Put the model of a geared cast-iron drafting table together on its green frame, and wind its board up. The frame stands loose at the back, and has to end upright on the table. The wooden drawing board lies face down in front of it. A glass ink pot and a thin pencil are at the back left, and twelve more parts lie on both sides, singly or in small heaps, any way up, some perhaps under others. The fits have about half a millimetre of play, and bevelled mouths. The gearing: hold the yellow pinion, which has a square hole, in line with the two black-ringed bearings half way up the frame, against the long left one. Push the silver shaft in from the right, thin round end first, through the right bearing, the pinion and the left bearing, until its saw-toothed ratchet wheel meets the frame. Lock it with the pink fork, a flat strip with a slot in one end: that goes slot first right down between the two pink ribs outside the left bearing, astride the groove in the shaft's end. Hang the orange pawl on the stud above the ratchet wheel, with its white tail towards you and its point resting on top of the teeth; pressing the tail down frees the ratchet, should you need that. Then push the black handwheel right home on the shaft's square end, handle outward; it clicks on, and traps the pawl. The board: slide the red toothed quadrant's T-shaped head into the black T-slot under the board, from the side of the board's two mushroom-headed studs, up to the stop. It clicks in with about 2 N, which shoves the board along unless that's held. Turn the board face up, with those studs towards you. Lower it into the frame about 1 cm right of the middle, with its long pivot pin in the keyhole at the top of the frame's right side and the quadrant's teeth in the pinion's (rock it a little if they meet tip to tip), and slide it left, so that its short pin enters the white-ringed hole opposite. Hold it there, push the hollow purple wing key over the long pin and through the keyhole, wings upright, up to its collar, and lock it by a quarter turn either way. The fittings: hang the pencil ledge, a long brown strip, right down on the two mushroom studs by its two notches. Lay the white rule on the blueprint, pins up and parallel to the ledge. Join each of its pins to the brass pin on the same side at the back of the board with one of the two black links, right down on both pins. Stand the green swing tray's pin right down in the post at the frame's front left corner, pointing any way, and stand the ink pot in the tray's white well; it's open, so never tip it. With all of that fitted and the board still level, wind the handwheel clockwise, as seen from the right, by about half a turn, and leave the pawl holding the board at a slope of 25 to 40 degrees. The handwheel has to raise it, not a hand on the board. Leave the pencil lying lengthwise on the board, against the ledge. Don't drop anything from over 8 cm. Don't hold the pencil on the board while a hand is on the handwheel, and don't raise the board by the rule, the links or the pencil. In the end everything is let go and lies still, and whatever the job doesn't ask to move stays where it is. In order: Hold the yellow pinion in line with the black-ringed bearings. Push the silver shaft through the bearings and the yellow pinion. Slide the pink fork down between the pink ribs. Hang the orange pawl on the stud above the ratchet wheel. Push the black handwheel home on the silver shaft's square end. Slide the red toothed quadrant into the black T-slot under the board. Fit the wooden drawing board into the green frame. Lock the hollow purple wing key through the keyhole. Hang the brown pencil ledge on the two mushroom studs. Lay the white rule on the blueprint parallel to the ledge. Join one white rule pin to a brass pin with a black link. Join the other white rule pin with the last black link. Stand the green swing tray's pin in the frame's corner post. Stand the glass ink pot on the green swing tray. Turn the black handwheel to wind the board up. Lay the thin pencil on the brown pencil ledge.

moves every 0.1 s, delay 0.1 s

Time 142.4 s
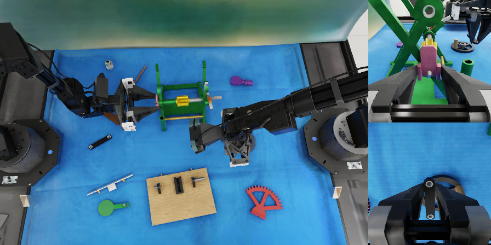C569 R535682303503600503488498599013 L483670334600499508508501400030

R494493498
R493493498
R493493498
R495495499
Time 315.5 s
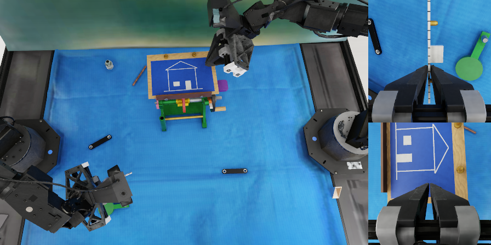C569 R516638341441580496496502600000 L445676275502594535538531413002

R514501473499501495500 L511495500493495505499
R517501475500502495500 L511495501492496505499
R522503473500504494500 L515493501490497505499
R525502467500504494500 L519490502488496505499
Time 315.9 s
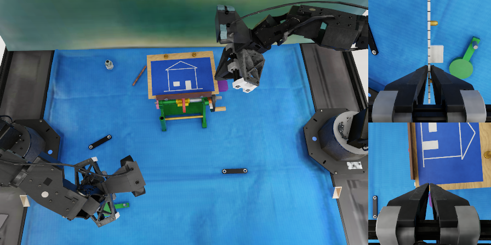C569 R522637331445583497500503600000 L450673274496597524539524411002

R518503475500502496500 L514493502492496503499
R521503478501503496500 L515492502491497502499
R527505478501506496500 L518490502489498502499
R532504472502506496500 L523487504487497502499
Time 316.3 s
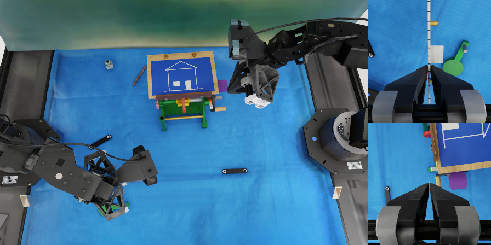C569 R530637322448585500506504600000 L455669275493599512540514409002

R524505479502504496500 L517491504490497501499
R526506483503505497500 L519489504489498500499
R531507485503508498500 L522486505487499499499
R534506483504509499500 L526483508486498498499
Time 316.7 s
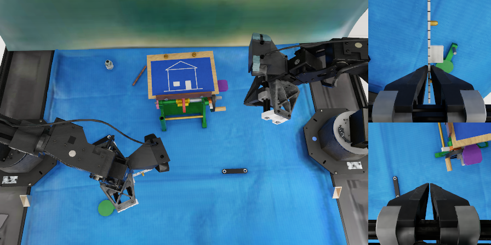C569 R540636315449586505514502599000 L462665276493600498540501408002

R533507484504508502500 L528480510486499496499
R533508486504508504500 L530477512485500495499
R528508491504507504500 L527479511486500495499
R511507485502497504514 L526479514487499494499
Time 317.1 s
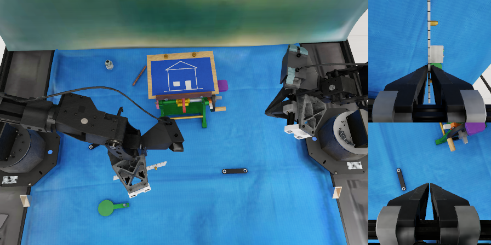C569 R551637309445583512525503597000 L471657281499598482539484409002

R497507480501489504506 L527476515487500492499
R492506479499488504500 L526477514488500491499
R489505477499487504500 L526476517488501491499
R486504476499486504500 L527475518488502490499
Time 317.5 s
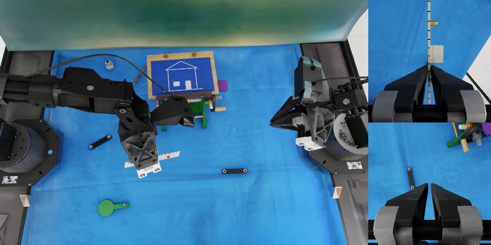C569 R550636301438579503512506599002 L479649286508595469534468412002

R486505477499486503500 L525475518488501491499
R484504475499486504500 L527476519487502491499
R482502473498485506500 L529476520485504492499
R484502477499487505500 L525481516487504493499
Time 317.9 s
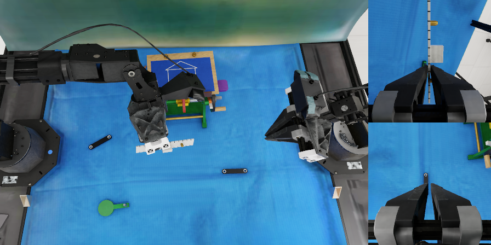C569 R545635292433574489493508599002 L487641292515588455526453416002

R482499476499487507505 L524483517486505494499
R479496472499485510505 L526483518485507493499
R475491468499484513506 L522485517486507494499
R473488469499485515500 L517487516489505494499
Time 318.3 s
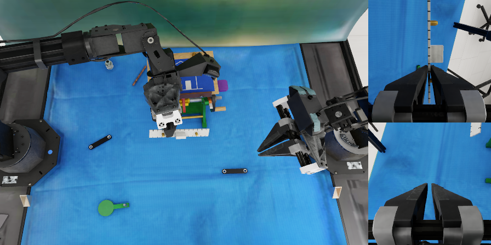C569 R539633282428565476474508596005 L494636299517579441515439422002

R471484472500487517500 L510491508493503496499
R469481474500490519500 L506494503496501497499
R468479479501493521500 L504496500498500498499
R468479484503496522500 L503496500
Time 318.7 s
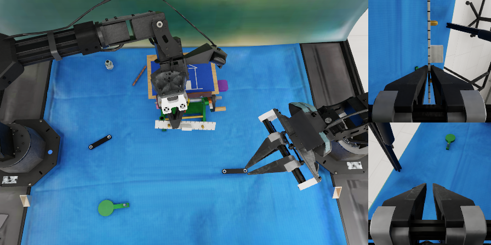C569 R530627273420548464459499591007 L496635301517576437512435425002

R468480492505501521506 L503496501
R468482498506504520506 L503496501
R470485505509507518506 L502498500
R472488510512509517500 L502499501
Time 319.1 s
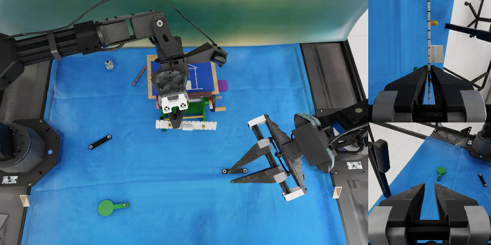C569 R520621271409529469463482591013 L497634300517575437511435425002

R476493516514513513500 L501499500
R480497520514515510500
R484503522513516506505
R487504524514516505505
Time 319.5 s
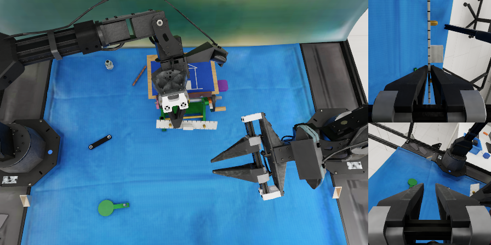C569 R513620277403519489482461590016 L497634300518575437511434425002

R491507524515516502505
R494509524516516500500
R497511523515515498500
R499511521514514497500
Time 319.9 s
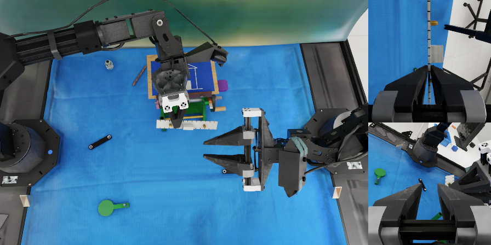C569 R510624286402518511499444583021 L497634300518575437511434425002

R500508515510510497500
R501506511508508498500
R501505509508506498500
R501505508508506497500
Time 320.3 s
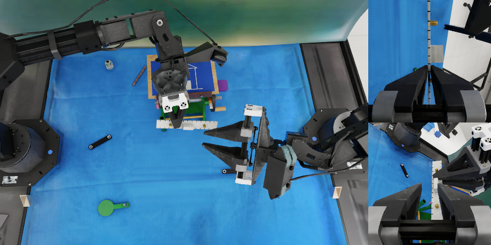C569 R511627291405519524506435575021 L497634300518575437511434425002

R500504507506505497500
R500503505505504498500
R500503505505503499500
R501503504505503498500
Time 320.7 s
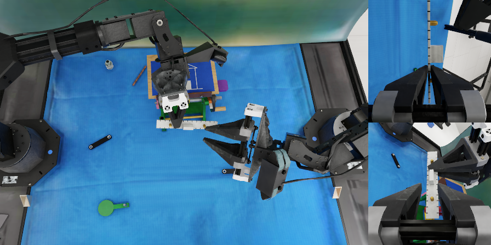C569 R512628294407521531508430571021 L497634300518575437511434425002

R501504504506503498500
R500502502504502499500
hold
R498499499
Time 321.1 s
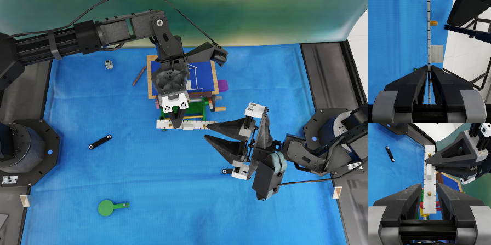C569 R512630296409521535509427568021 L497634300518575437511434425002

R498499498
R498498498
R498498499
R499498499
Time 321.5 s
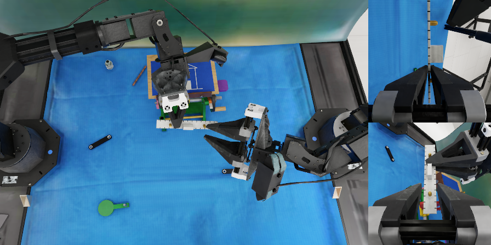C569 R512629295409521535509426567021 L497634300518575437511434425002

hold
hold
hold
R492502503
R485504506
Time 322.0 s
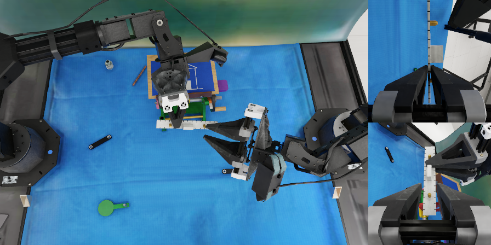C569 R511629295408520534508426566021 L497634300518575437511434425002

R487504507
R488504509500501500500
R489503508
R489503508
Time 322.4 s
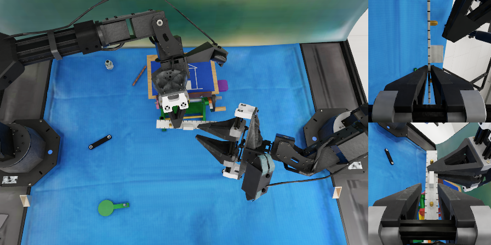C569 R507631296408520534508425566021 L497634300518575437511434425002

R491501507
R492501506
R493501506
R493502507
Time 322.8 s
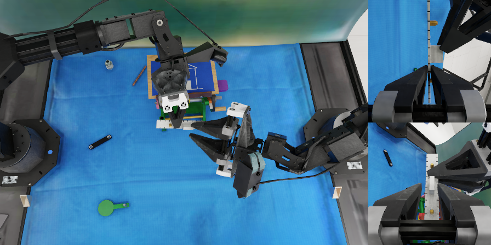C569 R504631297408520534508425565021 L497634300518575437511434425002

R492501508
R494501507
R497500506
R499499504
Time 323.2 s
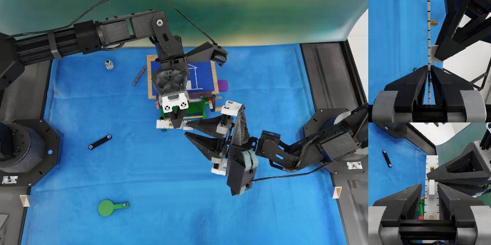C569 R502632298408520534508425565021 L497634300518575437511434425002

R500499504
R500499504
R500500504
R500499503
R500499502
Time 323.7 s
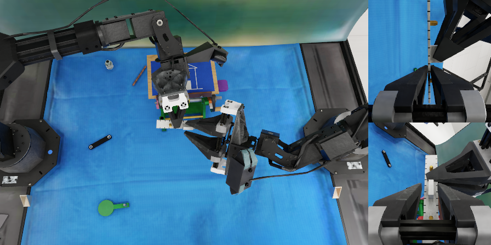C569 R502632299408520535508425566021 L497634300518575437511434425002

hold
hold
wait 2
R500499500500500500479
R500499500501500500479
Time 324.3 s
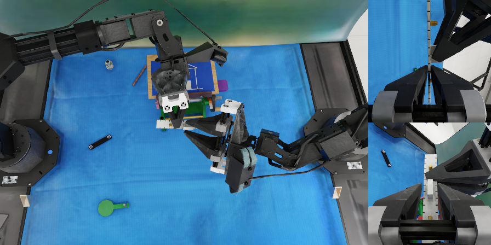C569 R502632299409520535509426566010 L497634300518575437511434425002

R500500500501500500490
R500500499501500500494
R500500499500500500494
R500501500500500500494
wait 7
L500500500500500500516
L500500500500500500516
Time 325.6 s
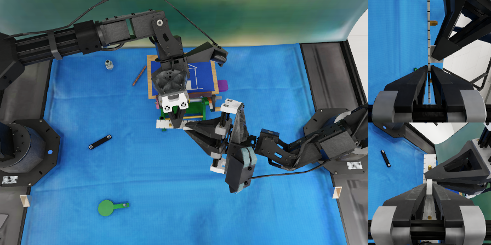C569 R501632299408520535509426566006 L497634301518575437511434425006

L500500500500500500511
hold
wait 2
L498495504
L497490509
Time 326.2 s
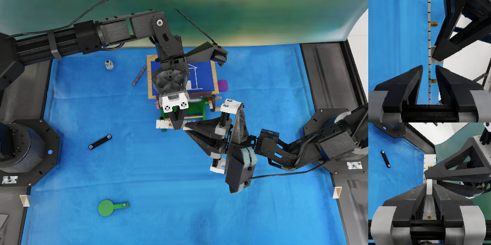C569 R501632299408520535509425566006 L497634301518575436511434425017

L497483515
L497478519
L497481518
L497485514
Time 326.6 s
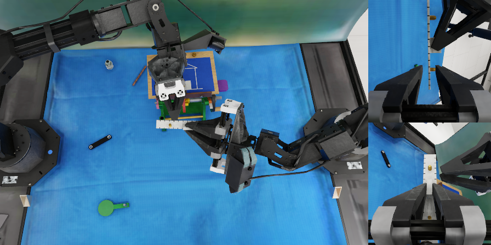C569 R501632299408520535509426566006 L495627306518575437510435425017

L499492508
L500497503
L502500501
hold
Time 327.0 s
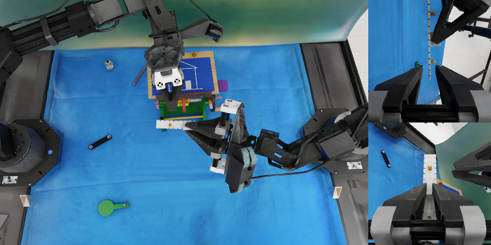C569 R501632299408520535509426566006 L495625308518575437510435425017

hold
hold
hold
hold
